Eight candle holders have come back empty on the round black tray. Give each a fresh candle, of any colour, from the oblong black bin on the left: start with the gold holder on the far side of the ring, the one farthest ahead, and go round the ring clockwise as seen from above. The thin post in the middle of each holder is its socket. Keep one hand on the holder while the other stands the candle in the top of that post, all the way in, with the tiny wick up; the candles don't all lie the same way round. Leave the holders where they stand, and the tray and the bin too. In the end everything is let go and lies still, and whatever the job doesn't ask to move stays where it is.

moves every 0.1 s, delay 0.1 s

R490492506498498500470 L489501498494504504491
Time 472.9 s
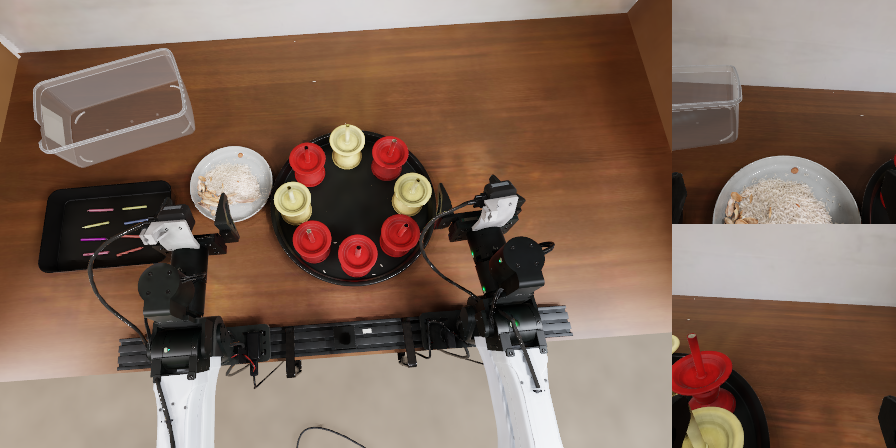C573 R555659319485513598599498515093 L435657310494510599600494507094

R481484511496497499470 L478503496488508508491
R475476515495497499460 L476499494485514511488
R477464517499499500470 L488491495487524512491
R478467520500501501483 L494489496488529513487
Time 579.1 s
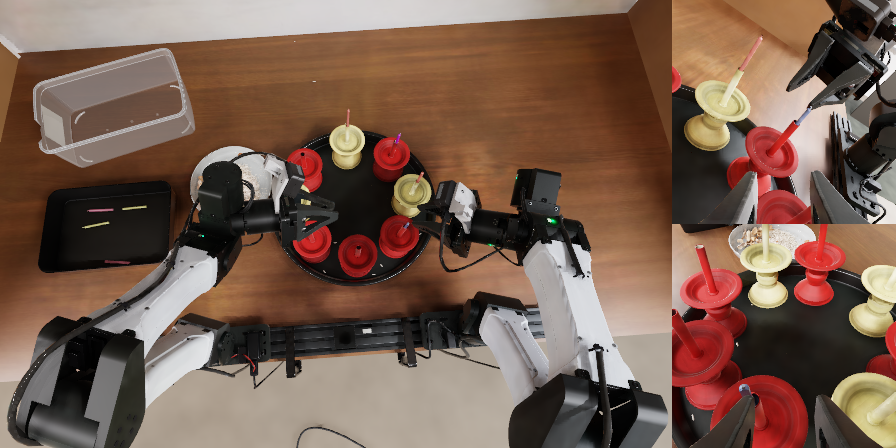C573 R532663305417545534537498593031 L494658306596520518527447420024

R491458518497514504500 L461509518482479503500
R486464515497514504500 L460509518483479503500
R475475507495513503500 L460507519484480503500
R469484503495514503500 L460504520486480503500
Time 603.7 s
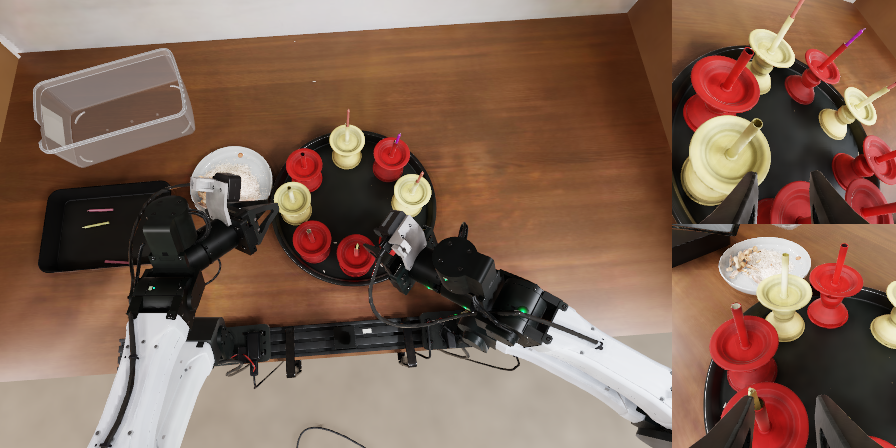C573 R511660293426546550556500583031 L466662310562543566577448463023

R480464481501458503500 L464501511484484494500
R478465484502458505500 L463500508484484494500
R475472490502459506500 L462500505485484494500
R472478496503460506500 L461499505486484495500
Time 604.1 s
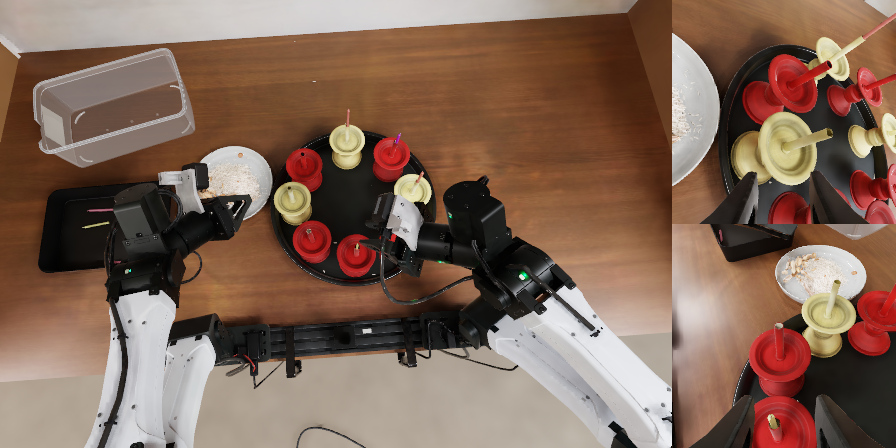C573 R507653293416549522527503596031 L452664313550555567579439491023

R471482501504462507500 L461499504486484496500
R472483505505464507500 L460499505486484496500
R474482508505466508500 L458501504486483497500
R474481511506467510500 L457502502486483498500
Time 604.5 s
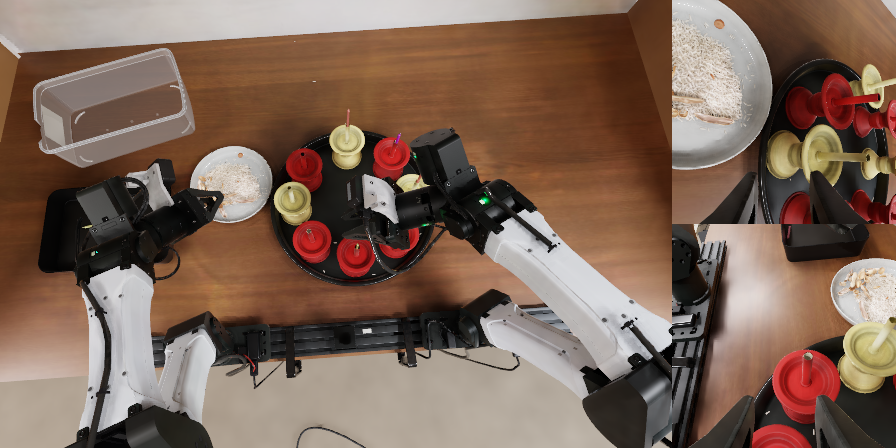C573 R498652296415551489493509599031 L439665313541565565574435519023

R477488512507470511500 L457504497485483499500
R479495512508473511500 L456503494485482499500
R485508508507477511500 L456504490484482500500
R488518505507481510500 L456505487484482500500
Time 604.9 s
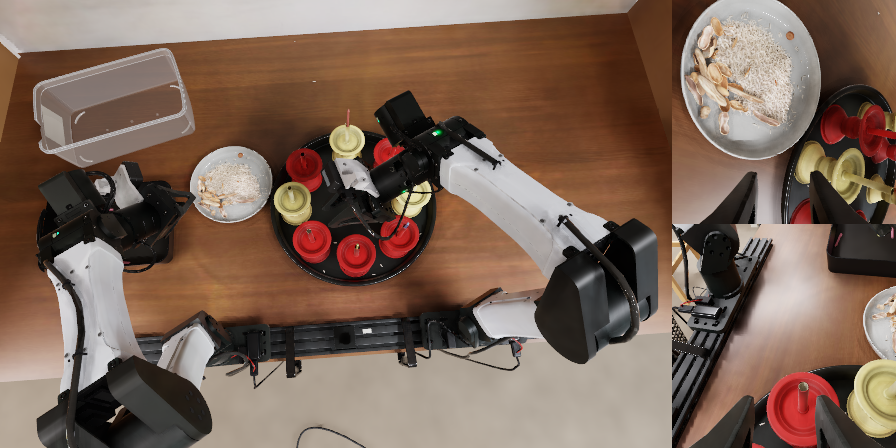C573 R492654300420549465465509593031 L426667312531575558565438545023

R492527501505483509500 L456506486483482499500
R493530501504485508500 L456506485483481499500
R493532502503486508500 L457506483483481499500
R493532502502487507500 L459506480482480499500
